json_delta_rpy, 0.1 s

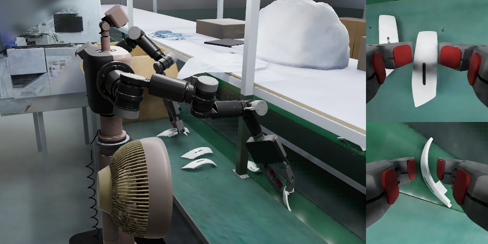R 640 -515 27, 45 -18 -87, 34 -87 35, 46. L 420 179 64, 33 12 -94, -5 -99 -15, 12. Camera -322 -1718 867, 35 87 -34, 93 -37 0

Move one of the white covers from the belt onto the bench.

{"right": {"position": {"x": 1.2, "y": -0.8, "z": -1.5}}, "left": {"grip": 0.00}}
